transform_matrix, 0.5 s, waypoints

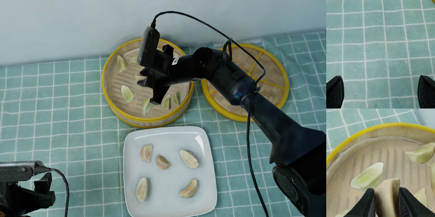R 482 9 135, 32 60 -73, 93 -36 10, 20. L 264 268 173, 60 -7 -79, -11 -99 0, 64. Camera 149 8 773, 36 -5 -93, -14 -99 0
right matrix: 0.202 0.926 0.319 0.482 0.709 -0.362 0.604 0.009 0.675 0.104 -0.730 0.135; gripper: 0.020
left matrix: 0.788 -0.112 0.605 0.264 -0.089 -0.994 -0.068 0.268 0.609 0.000 -0.793 0.173; gripper: 0.064

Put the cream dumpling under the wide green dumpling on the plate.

right matrix: 0.329 0.894 0.303 0.288 0.801 -0.435 0.411 0.002 0.500 0.108 -0.860 0.108; gripper: 0.017
left matrix: 0.789 -0.112 0.604 0.264 -0.089 -0.994 -0.068 0.268 0.608 0.000 -0.794 0.173
